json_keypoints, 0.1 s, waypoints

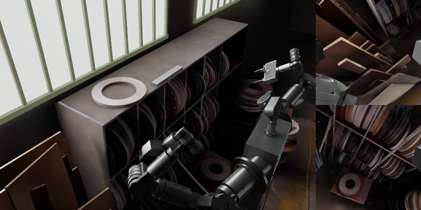R 261 -608 582, 81 -1 -59, 27 -88 39, 96. L 463 499 561, 57 0 -82, -53 -77 -36, 96. Base. Camera -130 1330 1587, 45 -69 -56, -84 -55 0
{"right": {"points": [163.7, -607.4, 652.6, 244.8, -557.2, 559.5, 276.6, -659.2, 604.3]}, "left": {"points": [394.9, 499.8, 659.5, 432.0, 455.2, 539.5, 493.6, 543.8, 581.6]}, "base": [0.0, 0.0, 0.000]}

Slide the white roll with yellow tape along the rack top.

{"base": [12.9, -7.9, 0.000]}
